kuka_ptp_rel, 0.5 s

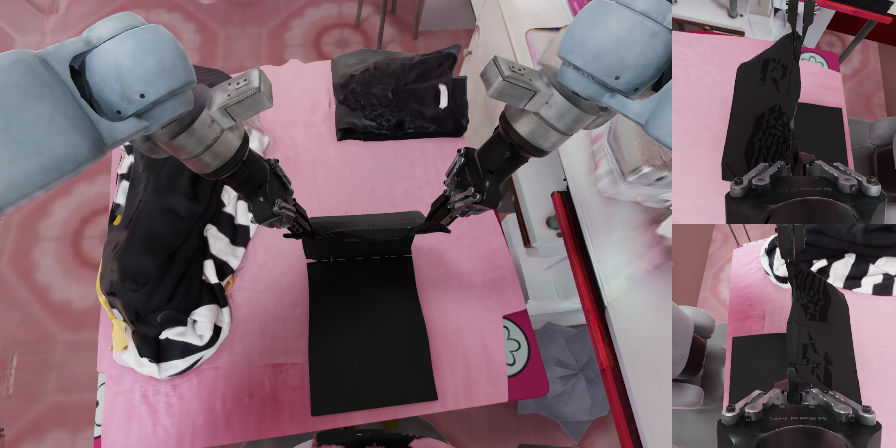R joints -95 -41 73 101 70 -31 -74, 370 -125 278, -21 47 -86, 97 1 -23, 9. L joints 92 54 -72 -103 -90 36 58, 368 40 279, -17 -48 -86, -97 -7 23, 9. Camera 116 17 851, 41 -2 -91, -5 -100 0

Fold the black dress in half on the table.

R: PTP_REL {A1 5.86, A2 2.06, A3 -8.47, A4 9.26, A5 3.05, A6 1.94, A7 5.58}
R: GRIP(0.0)
L: PTP_REL {A1 -4.46, A2 0.27, A3 6.56, A4 -9.19, A5 -5.65, A6 -4.57, A7 -6.17}
L: GRIP(0.0)
